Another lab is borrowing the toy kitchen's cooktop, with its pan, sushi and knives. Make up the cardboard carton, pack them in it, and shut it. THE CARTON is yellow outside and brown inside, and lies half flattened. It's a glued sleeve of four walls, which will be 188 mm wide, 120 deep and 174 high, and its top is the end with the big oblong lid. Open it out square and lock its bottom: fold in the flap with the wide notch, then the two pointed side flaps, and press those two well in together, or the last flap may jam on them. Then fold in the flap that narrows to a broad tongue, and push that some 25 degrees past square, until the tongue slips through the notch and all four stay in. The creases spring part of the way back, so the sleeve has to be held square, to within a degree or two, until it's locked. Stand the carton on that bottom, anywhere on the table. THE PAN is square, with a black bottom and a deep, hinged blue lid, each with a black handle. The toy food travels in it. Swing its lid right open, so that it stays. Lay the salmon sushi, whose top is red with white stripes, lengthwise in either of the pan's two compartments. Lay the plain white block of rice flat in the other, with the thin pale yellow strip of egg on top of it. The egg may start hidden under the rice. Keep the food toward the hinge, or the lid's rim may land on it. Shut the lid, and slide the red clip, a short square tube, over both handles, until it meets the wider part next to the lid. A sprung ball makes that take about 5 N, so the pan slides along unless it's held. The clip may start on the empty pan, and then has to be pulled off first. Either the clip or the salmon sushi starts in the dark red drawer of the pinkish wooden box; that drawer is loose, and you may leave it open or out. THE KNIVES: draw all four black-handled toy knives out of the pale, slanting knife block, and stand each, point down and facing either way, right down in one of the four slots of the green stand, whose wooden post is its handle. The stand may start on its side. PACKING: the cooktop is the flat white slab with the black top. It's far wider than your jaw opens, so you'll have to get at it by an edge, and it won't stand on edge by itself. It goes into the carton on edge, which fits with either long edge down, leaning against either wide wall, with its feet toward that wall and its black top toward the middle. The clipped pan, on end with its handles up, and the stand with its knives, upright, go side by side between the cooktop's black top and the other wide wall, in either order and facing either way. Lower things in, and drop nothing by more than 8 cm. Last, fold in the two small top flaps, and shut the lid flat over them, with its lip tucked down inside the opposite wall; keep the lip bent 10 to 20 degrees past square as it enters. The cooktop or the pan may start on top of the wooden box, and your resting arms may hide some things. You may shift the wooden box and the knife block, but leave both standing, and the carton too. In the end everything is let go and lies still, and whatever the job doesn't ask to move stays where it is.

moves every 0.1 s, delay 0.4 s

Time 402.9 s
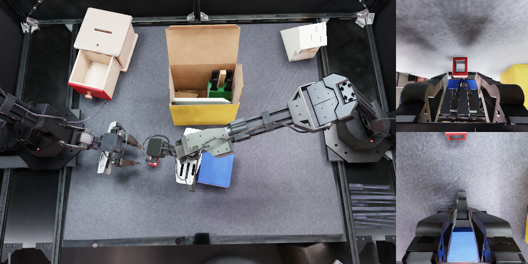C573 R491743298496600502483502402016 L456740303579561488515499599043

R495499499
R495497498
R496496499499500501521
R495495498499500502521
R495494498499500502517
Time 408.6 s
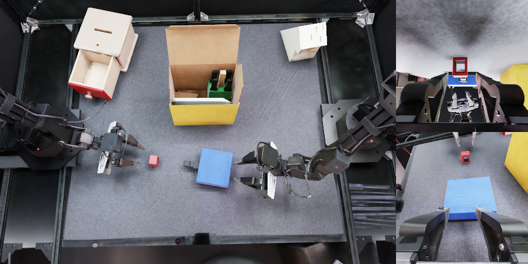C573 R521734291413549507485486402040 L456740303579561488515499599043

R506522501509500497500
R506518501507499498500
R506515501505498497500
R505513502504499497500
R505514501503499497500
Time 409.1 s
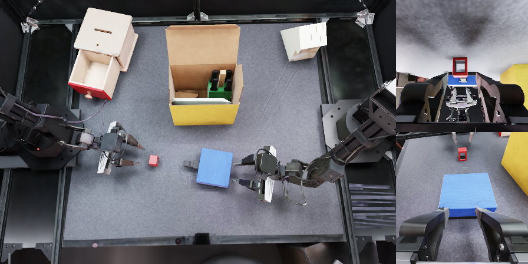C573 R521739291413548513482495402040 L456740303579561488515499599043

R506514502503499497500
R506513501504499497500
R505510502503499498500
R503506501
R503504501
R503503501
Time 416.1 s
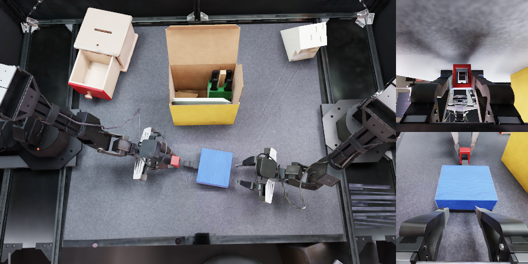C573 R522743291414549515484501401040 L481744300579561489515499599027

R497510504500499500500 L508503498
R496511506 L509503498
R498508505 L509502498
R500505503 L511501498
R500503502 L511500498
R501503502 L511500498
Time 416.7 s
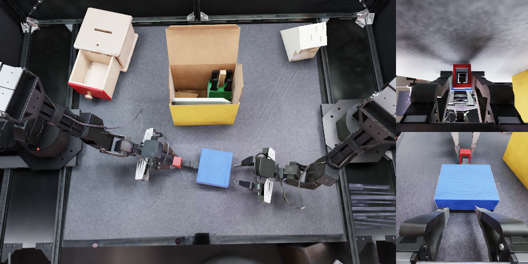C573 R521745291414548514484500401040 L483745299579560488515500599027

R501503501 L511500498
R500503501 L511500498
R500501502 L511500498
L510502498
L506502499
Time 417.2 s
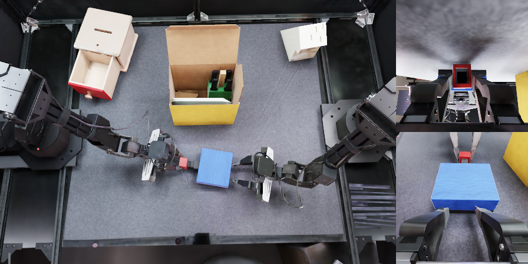C573 R521746292413548513485500401040 L488745299580559487516500599027

L505503499
L506502499
L505503499
L506503499
L508502499
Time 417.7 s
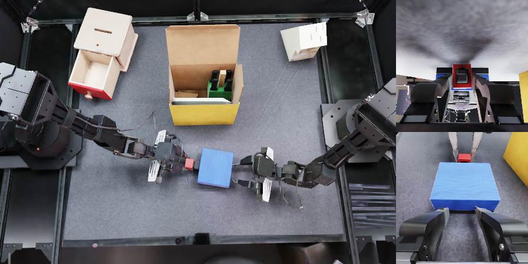C573 R521746292414548513485500401040 L492745298580559487516500599027

R498499500 L508503499
R497499501 L507502499
R497498501 L505503500
R496498501 L505502499
R496498502 L505503500
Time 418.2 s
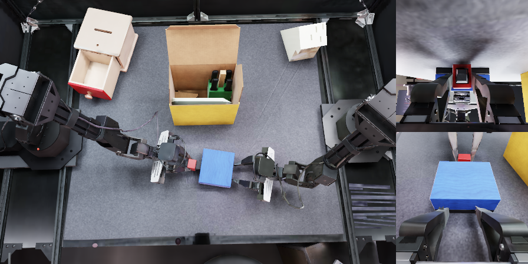C573 R522747292414549513485501401040 L494745298580559487516500599027

R495497501 L504502500
R495498502 L504502500
R495498502 L505502500
R494497502 L504502500
R495498501 L504502500
R495497501 L505502500
R495498502 L505501500
R495498502 L504503499
R495498501 L504502499
R495498501 L502502500
R495498502 L501501501
R503493500500498501500 L499501501
R511487498499496501500 L498500501
R520481497498493499492 L498501501501500500517
R525478496497491498492 L498501501501500500517
R526476503496491496488 L497502501500500501515
R525473512494492495492 L498500500
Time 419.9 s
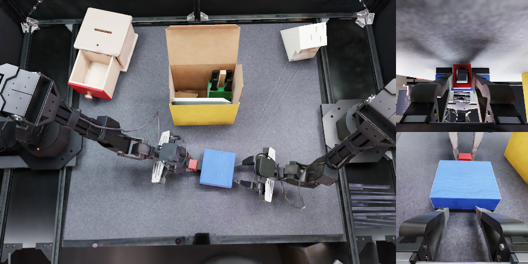C573 R523746292414549513486501401041 L494745297580559487516500599028

R521475516494494495495 L498500500
R517476523494497497491 L497500501500500495500
R514477527495498498492 L495499501499499490500
R512477529495499499500 L495499501498499487500
R510477530496500500492 L495499499498500487500
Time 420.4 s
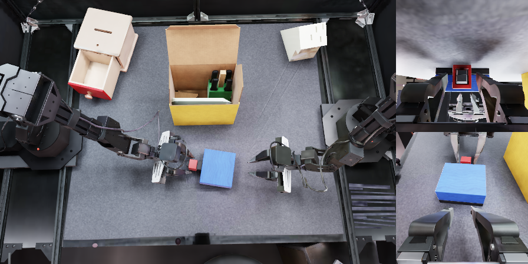C573 R533736295415553500497496400026 L494745297580559487516500599043

R508477530497500502492 L494499497498500486500
R506478529497501502495 L494499496498500487500
R503477530500501502495 L493499496498501486500
R501476531501501502500 L492500497498501487500
R498476530501502502500 L493500497497500487500
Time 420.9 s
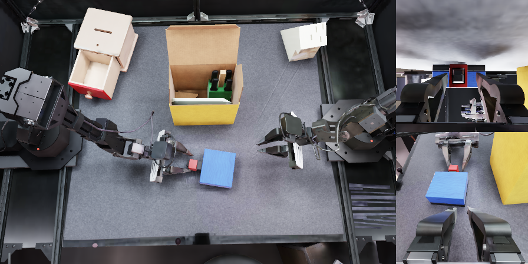C573 R538725307416554495498488401013 L493744299588545489513499599043

R493474530502502502496 L494501497498500492500
R489471529504500502500 L495501496499501497500
R488471530504500501500 L496501498
R486470530504498500500 L496501498
R485472528504497499500 L496501498
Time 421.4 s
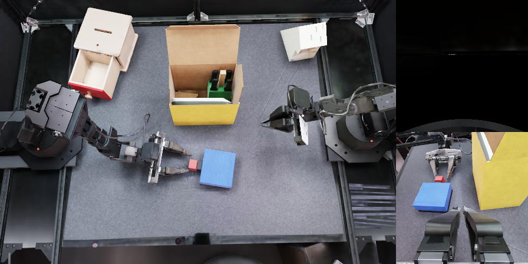C573 R540716322414551498495488401001 L492743299596526489512499599043

R484474526504497499500 L497501498
R487479519503497499500 L497501498
R488483516502496499500 L498500498
R489488514501496499500 L499500498
R489489514501497499500
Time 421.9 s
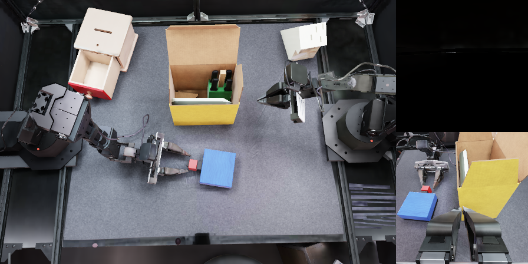C573 R536706335415552502496496400000 L491743299596524488512499599043

R490490511
R491490509500497500500
R492490509
R492490509500498500500
R491491508
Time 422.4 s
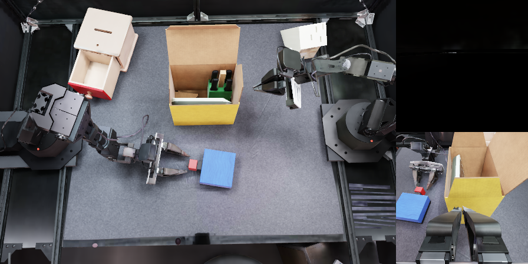C573 R533702341416555500500500400000 L491743298596525488513499599043

R492491507501498500500
R493491505
R494492503
R495493501
R495493502
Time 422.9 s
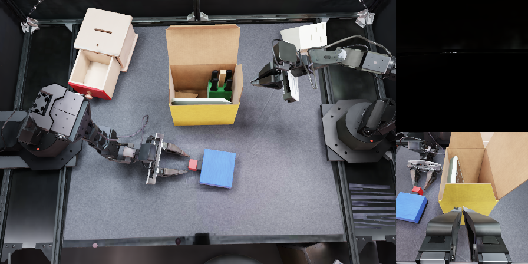C573 R531701345418557498502500400000 L491743298596525488513499599043

R496494501
R497496500
R499498500
hold
hold
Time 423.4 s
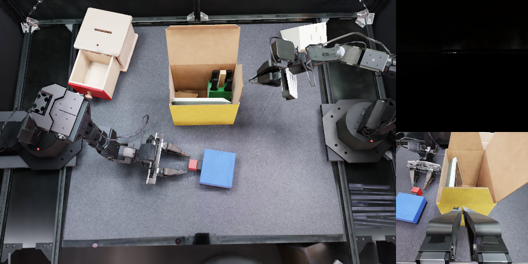C573 R530700346418557498503501400000 L491743298596525488513499599043

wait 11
L503499499
L506500500
L508500499
L510499498
L509500499
L508501499
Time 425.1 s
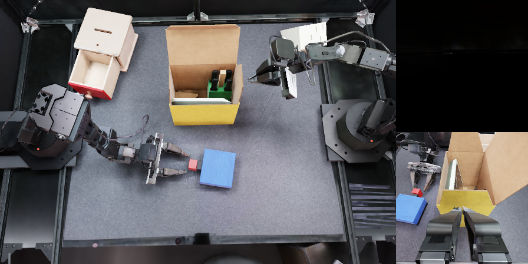C573 R529699346417556498503501400000 L491744298596525488513499599043

L506501500
L505500501
L504502501
L503502502
L502503501500500500460
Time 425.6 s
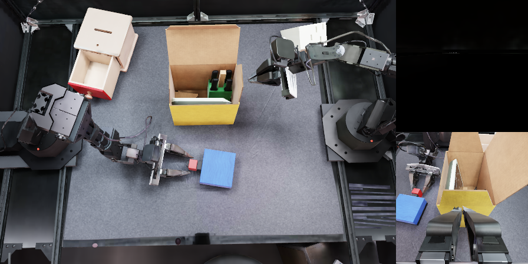C573 R529699346417556498503501400000 L493743297596525488513499599043

L502502502500500500460
L502502501500500500470
L502501502500500500473
L500502502500500500473
L500501501500500500473
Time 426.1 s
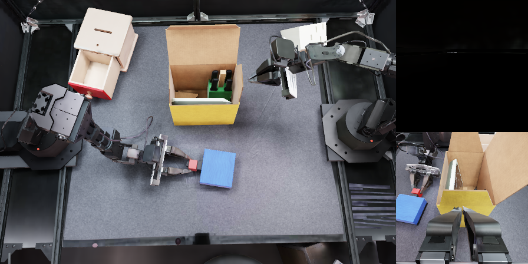C573 R529699346417556498503501400000 L494743297596525487514499599029

L500500501
hold
hold
hold
hold
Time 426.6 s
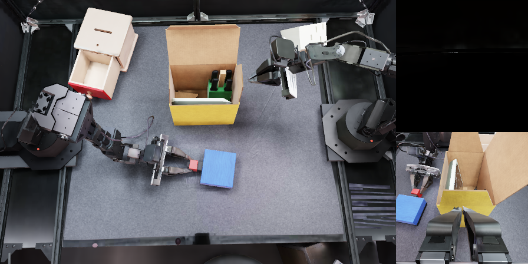C573 R529699346417556498503501400000 L494743297596524487514499599027

hold
L500498501
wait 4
L500488501500499498490
L501477501500500496490
L500465498504502496490
L501457496509504497490
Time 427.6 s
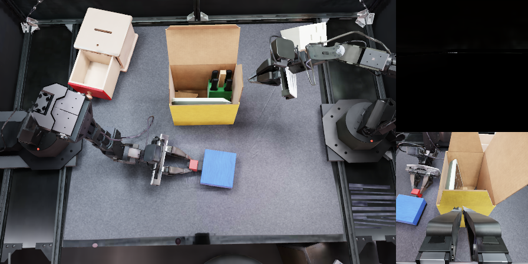C573 R529699346417556498503501400000 L494743297596525487514499599027

L501452494515507499490
L501451494518508500490
L500452495520509501490
L500453495521509501490
L501453494521509501490
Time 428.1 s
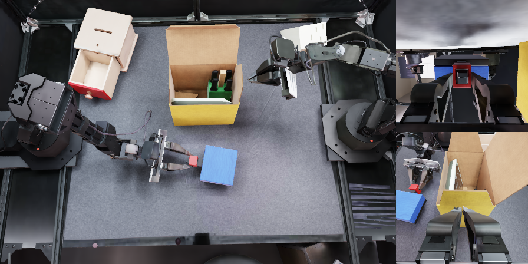C573 R529699346417556498503501400000 L494734299596525488514492599027

L504451494520509500490
L505450494520510500490
L505450495520510499490
L505450495520510499490
L505451495520510500490
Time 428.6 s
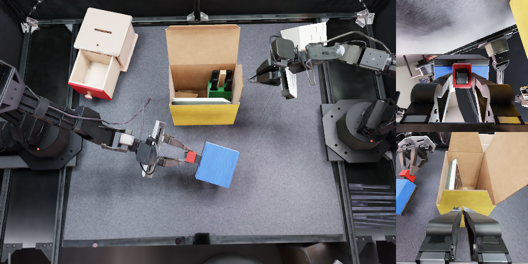C573 R529699346417556498503501400000 L493718298592536486528464589027

L504451496519510501490
L503451497519510501490
L501452500520510501490
L501451502520509501490
L497454506519508503490
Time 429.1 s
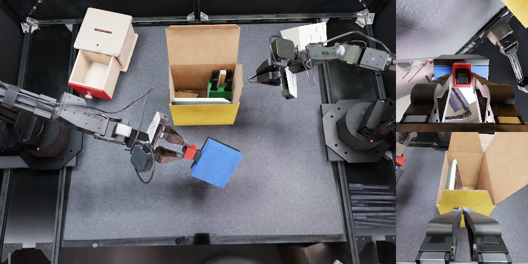C573 R529699346417556498503501400000 L492703297587547486543441569027

L495455509519508504490
L491461514519508506490
L489465518518507507490
L492468522517506509490
L495469525517505510490
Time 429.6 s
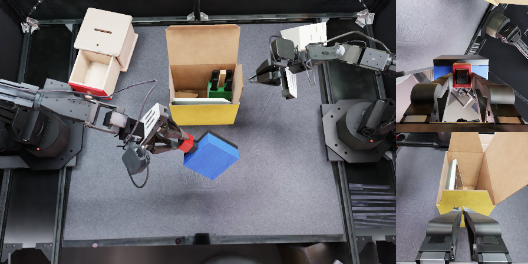C573 R529699346417556498503501400000 L489689300581558490557429541027

L503471526516504511490
L510475524515505513490
L515479524514505515490
L517479525513505515490
L517483526512505516490
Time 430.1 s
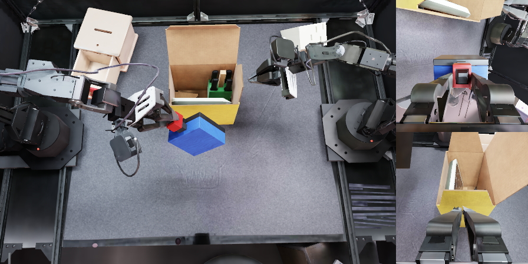C573 R529699346417556498503501400000 L483679310568573501572432515027

L515485528511504517490
L512488531510504518490
L510490532509504519490
L507492535506502517490
L505493536504500513490
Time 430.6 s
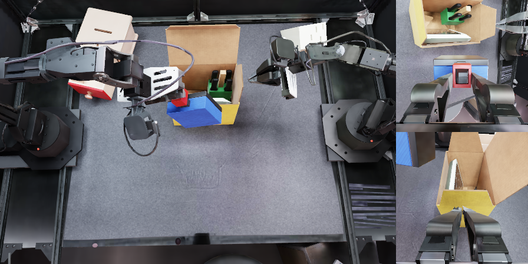C573 R529699346417556498503501400000 L486673323548587513588452497027

L504495528503499508490
L504495524502497503490
L505494519501496499490
L504496518500496499490
L504495516501497498490
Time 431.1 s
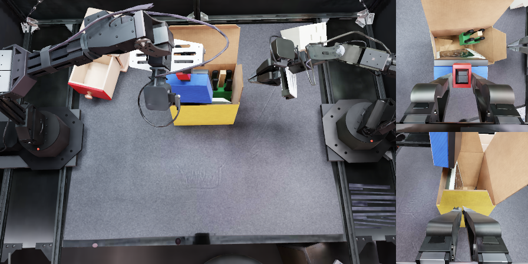C573 R529699346417556498503501400000 L488671339523595520597479491027

L504495512501498498490
L504495507
L505495506501499498490
L504495506
L505495506501499498490
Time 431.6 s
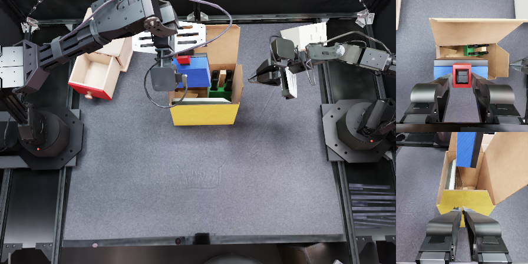C573 R529699346417556498503501400000 L487671348519596522598481498027

L504495506
L504495503
L504495501
L505495498
L504495497
